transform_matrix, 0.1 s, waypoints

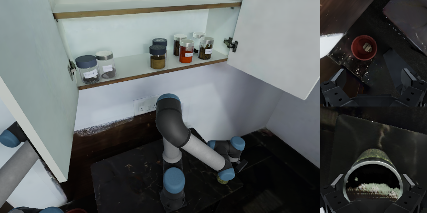R 9 -679 94, 1 -1 -100, -34 94 -1, 85. L 334 303 320, -1 0 -100, -66 -75 0, 85. Camera -432 -77 1099, 75 -26 -61, -32 -95 0
right matrix: -0.941 -0.337 0.005 0.009 -0.337 0.941 -0.008 -0.679 -0.002 -0.009 -1.000 0.094; gripper: 0.085
left matrix: 0.751 -0.660 -0.009 0.334 -0.660 -0.751 0.003 0.303 -0.009 0.004 -1.000 0.320; gripper: 0.085

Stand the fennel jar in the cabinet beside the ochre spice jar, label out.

right matrix: -0.942 -0.335 0.002 0.010 -0.335 0.942 0.000 -0.679 -0.002 -0.001 -1.000 0.083
left matrix: 0.751 -0.660 -0.010 0.334 -0.660 -0.751 0.003 0.303 -0.009 0.004 -1.000 0.320
